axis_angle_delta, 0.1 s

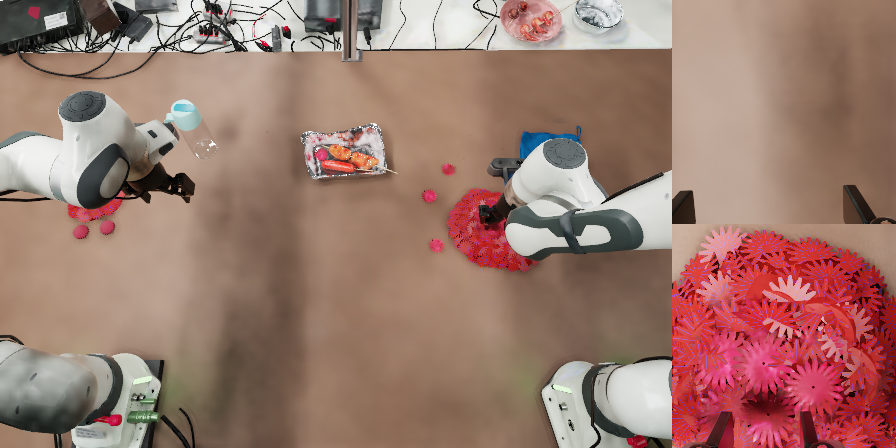R 387 -362 68, 0 0 -100, -4 -100 0, 42. L 400 416 181, 0 0 -100, 1 -100 0, 87. Camera -2 4 1070, 36 3 -93, 2 -100 -2

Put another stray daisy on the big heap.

right position: 0.7 0.4 1.3; rotation: -0.18 0.00 -0.98 0.1; gripper: 5.4
left position: 0.0 0.0 0.0; gripper: 8.8
